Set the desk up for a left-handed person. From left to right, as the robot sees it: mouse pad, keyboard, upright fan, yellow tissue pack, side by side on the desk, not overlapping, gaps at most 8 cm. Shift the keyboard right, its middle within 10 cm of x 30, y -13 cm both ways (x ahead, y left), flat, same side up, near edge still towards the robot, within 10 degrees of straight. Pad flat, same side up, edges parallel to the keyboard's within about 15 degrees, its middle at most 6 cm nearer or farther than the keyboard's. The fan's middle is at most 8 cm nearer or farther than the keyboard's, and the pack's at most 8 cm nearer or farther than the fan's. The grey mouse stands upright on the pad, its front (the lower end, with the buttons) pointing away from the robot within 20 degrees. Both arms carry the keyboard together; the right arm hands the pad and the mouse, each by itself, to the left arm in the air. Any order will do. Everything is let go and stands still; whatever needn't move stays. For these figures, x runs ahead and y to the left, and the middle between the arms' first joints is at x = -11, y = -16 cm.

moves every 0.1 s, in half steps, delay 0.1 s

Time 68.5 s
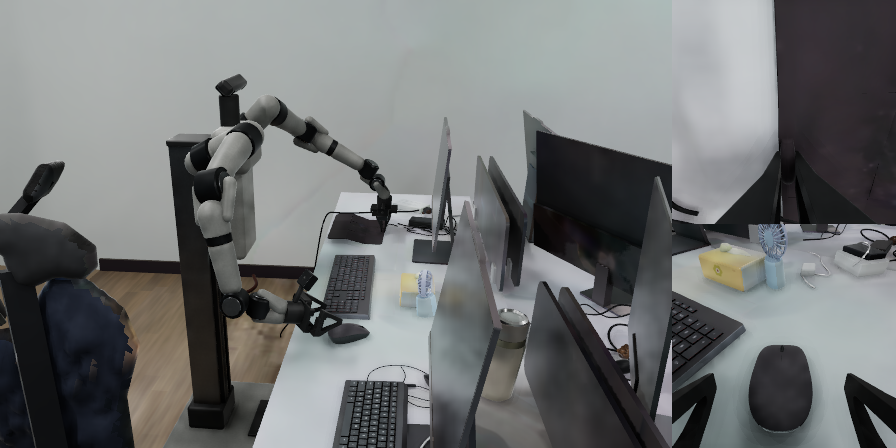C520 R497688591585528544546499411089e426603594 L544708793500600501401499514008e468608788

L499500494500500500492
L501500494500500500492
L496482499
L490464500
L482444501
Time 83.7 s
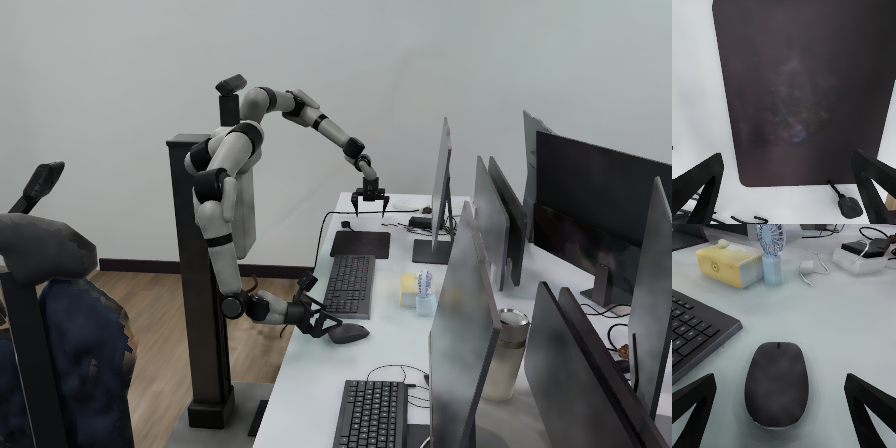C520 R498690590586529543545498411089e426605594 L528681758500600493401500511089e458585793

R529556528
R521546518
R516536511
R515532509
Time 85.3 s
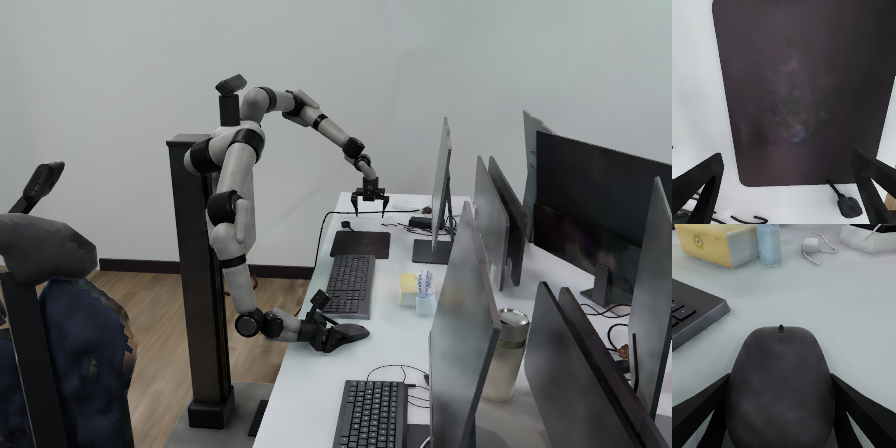C520 R505704595586529542544499410064e432618598 L528681758500600493401500511089e458584793

R500472500 L496498489494498501500
R500448500 L497496485492500501500
R506426491 L495494483490502500500
R507420505496496497490 L492492476486502501500
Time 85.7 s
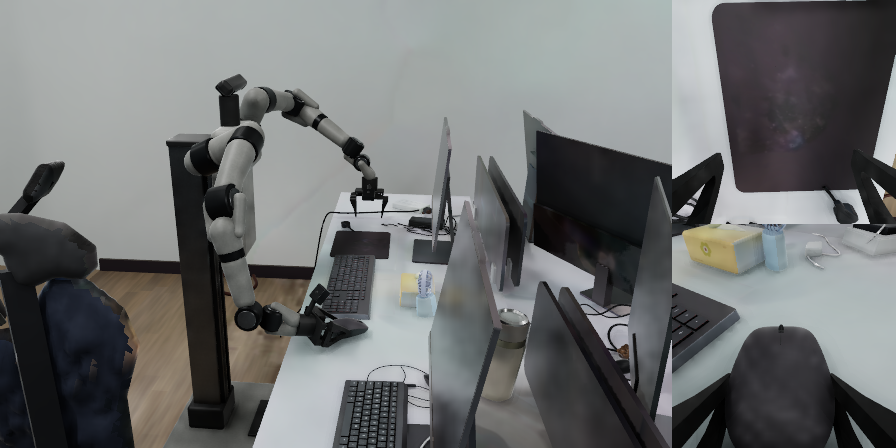C520 R504699597585530543544501410064e430613596 L527681756499599489400500509089e457584793

R508428522496492499490 L493492474484500501500
R510446557494484501490 L493492472484500501500
R512458579491478502490 L490492468482502501500
R514468600491472502490 L491490462478502500500
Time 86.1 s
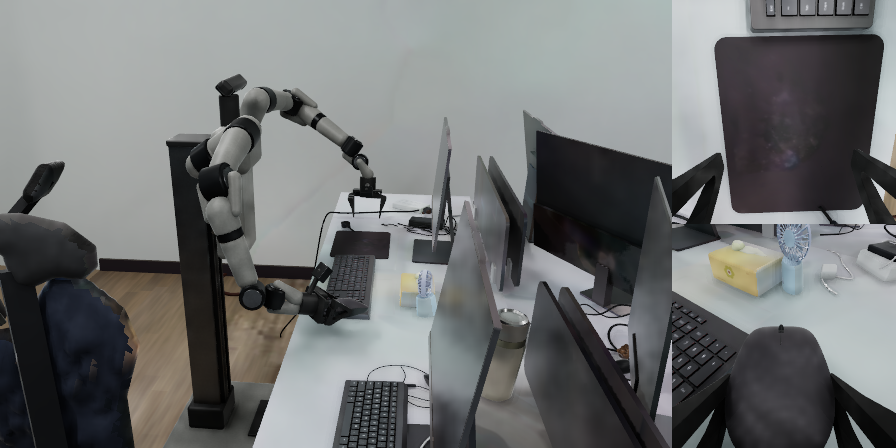C520 R505688604581534548552498414064e428600595 L525679751497598479400499509089e456584794

R517472609489470502490 L489490461477500502500
R518474613489470502490 L486490463477500502500
R517472617491470504490 L487488461475502502500
R518472615491470504490 L487490461475502502500
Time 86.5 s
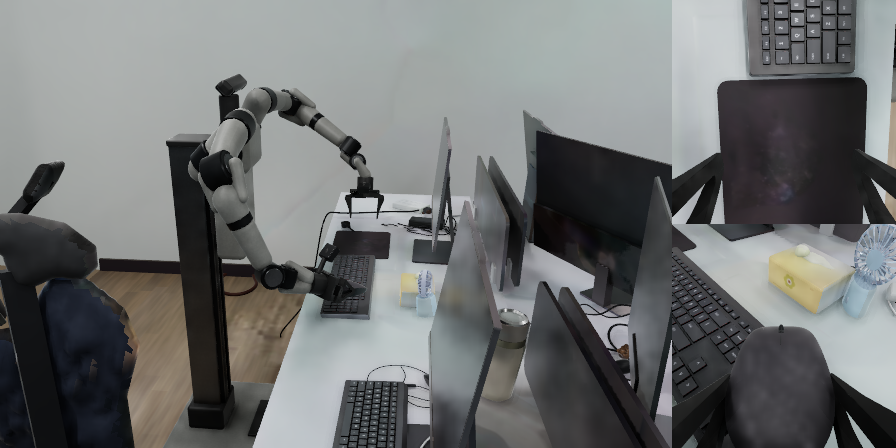C520 R506685626567542561569495428064e430593596 L522677743496593463400499510089e454584795

R517474617491470504490 L489490461475500502500
R517476617491470504490 L487488459475500502500
R513476620491468504490e523496506 L487488461477500502500
R513474620491468504490e527500507 L488488463478502500500
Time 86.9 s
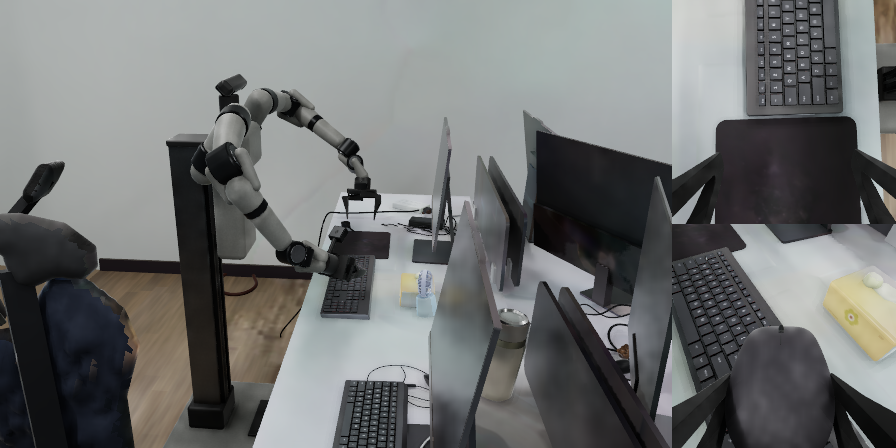C520 R508682649551551570583495444064e434590598 L519675735494585448400499510089e453585796

R513474618493470505490 L488490463478502500500
R508478621493468507490 L490490468480500500500
R512474622493466505490 L491490470482500501500
R514470625493466503490 L494490475486500501500
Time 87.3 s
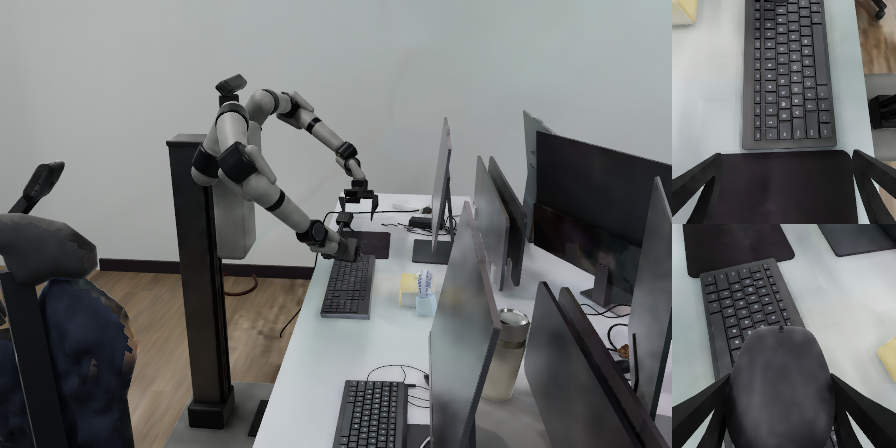C520 R509680671532559574593497463064e442590601 L516673728493577436401500510089e453587796

R510472622493468505490 L494492477486500499500
R507476609495472505490 L496492479488502500500
R507478595497476504490 L495494483490502500500
R504484568497482504490 L498494487492502501500
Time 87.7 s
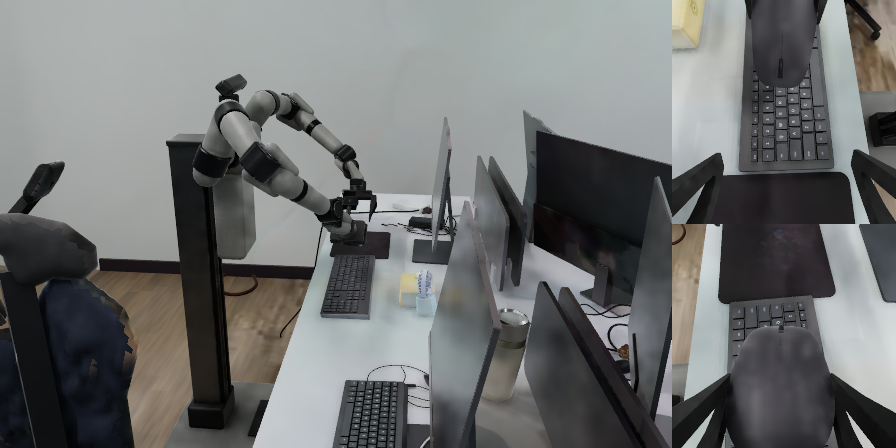C520 R511676693514564575599498483064e453591607 L514672724493571430400500510089e453588797

R505488548497488504490 L498494487492500501500
R506490525500494502490 L501496492
R504492509 L503498494
R502494502 L503498496
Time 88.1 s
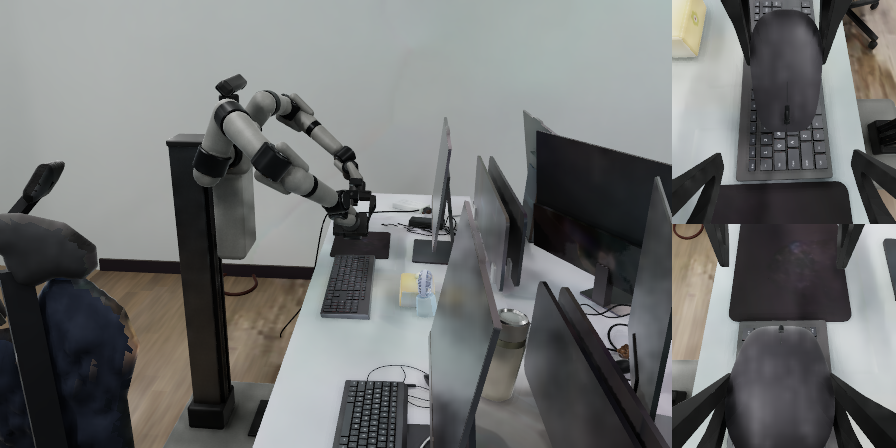C520 R511675702508566575600499490064e459592611 L514672723492569428400499510089e453588797

R502494502 L505496497
R502494502 L503498496
R502494502e497506495 L503498496
R502496502e497508495
hold
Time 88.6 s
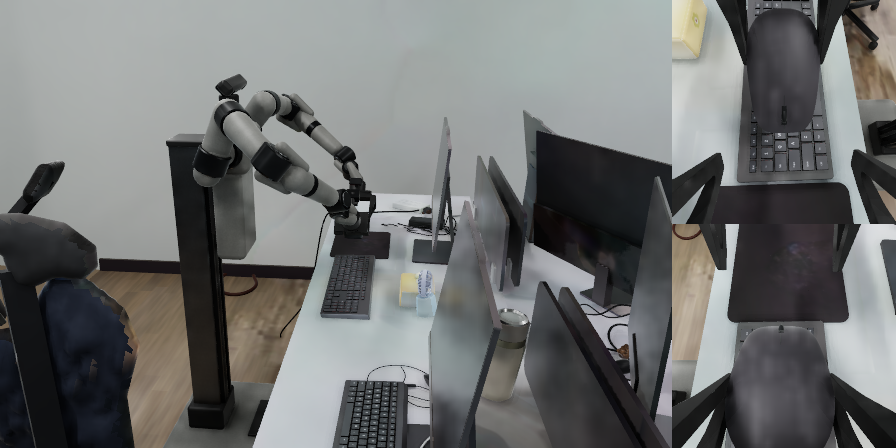C520 R512674702508566575600500490064e459592611 L514672723492568427400499510089e453588797

R491504502
R495500503
hold
hold
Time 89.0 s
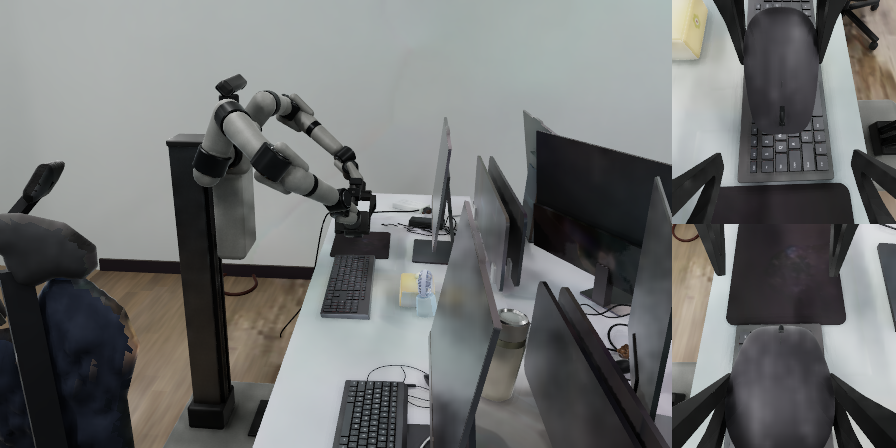C520 R512673702508565575599499490064e458592611 L514671722492568427400500510089e453589797

hold
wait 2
L500504480
L499510459498500500500
L495516450
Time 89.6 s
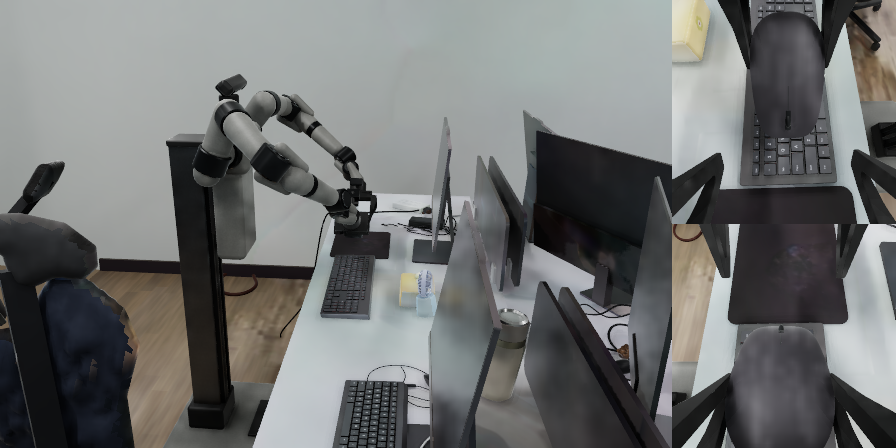C520 R512674702508565575599500490064e458593611 L515672721493568427400500509089e453589797

L489520449
L489524457
L489528461
L486530467
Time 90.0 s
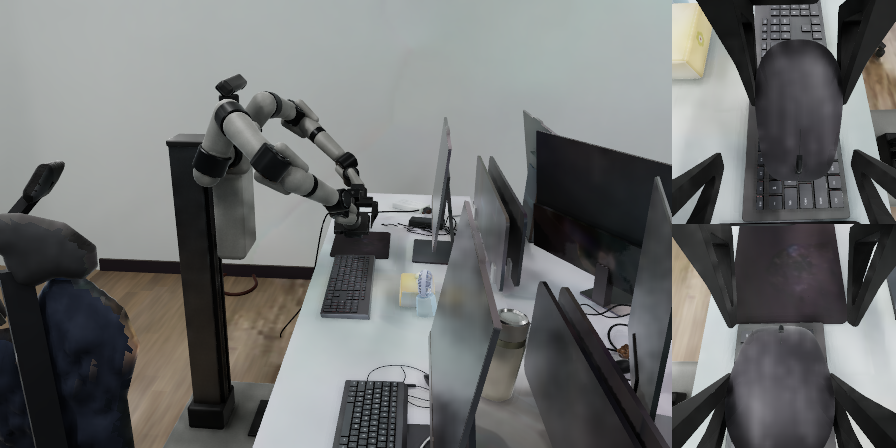C520 R512674702508565575599500490064e458593611 L515674711494566426400501509089e458594795

L487528469
L492520486502502502460
L494512497502502502460
L495510505502500500461
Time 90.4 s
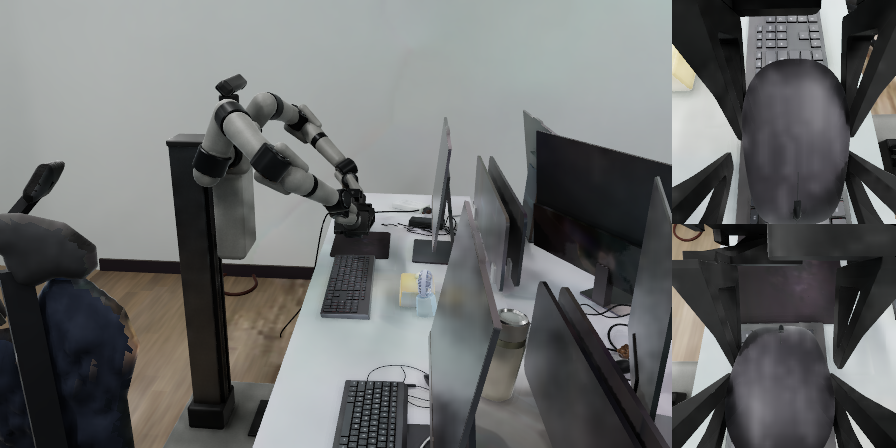C520 R512674701508566575599499490064e458593611 L513677705493566425401501510069e461597793

L499508508504500501475
L501508508504500501475
L501506508502500500475
L501506508
L501506508
L501506506
L501506506
L501504506
L501504506
L501504506
L501504506
L501504506
L501504506
L501504506
L501504506
L501504506
R500500500500498500514 L501502506
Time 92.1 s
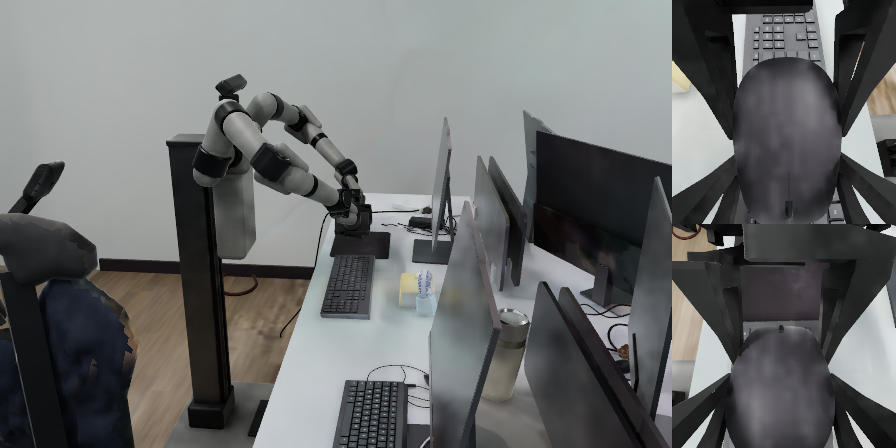C520 R513674701508566575599499489064e458593611 L513678704492565425401500511062e461598793

R500500500500498500509 L501504506
R500500500500500500507 L503502505
R505502497 L497494493
R507500497 L498492491
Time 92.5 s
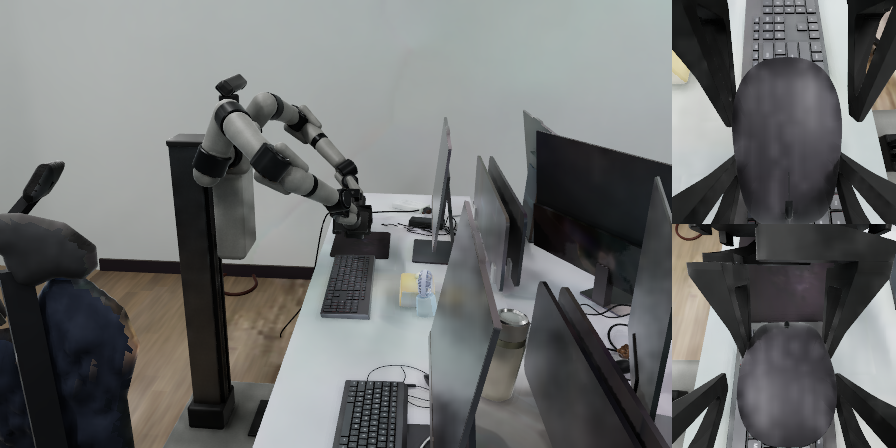C520 R512674702507566575600500491072e458593611 L513679706492567426401500511062e461598793

R505500497 L498494491
R503502496 L497496493
R503502496 L499496496
L499496496
L499498496
hold
L498498498
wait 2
R499486484500500500517
